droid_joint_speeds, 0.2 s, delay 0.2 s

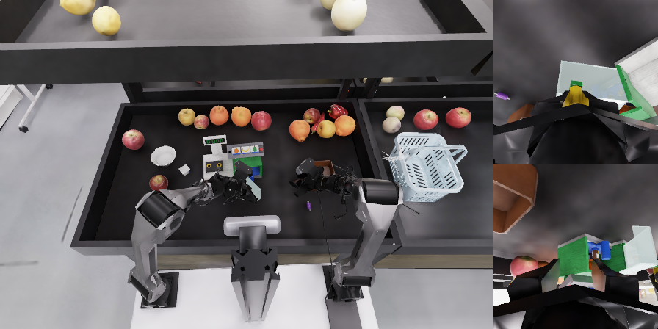R joints -4 110 -43 -80 -37 41, 380 -192 126, 52 55 -66, -71 70 3, 40. L joints -40 115 -64 -6 17 6, 341 3 123, 36 -33 -87, 65 76 -2, 16. Camera -160 -4 1084, 54 0 -84, -3 -100 -2

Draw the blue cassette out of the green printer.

[0.38, 0.13, -0.11, 0.43, 0.15, -0.12, 0.54, 0.25, -0.15, 0.23, -0.40, 0.01, 0.63, 0.85]
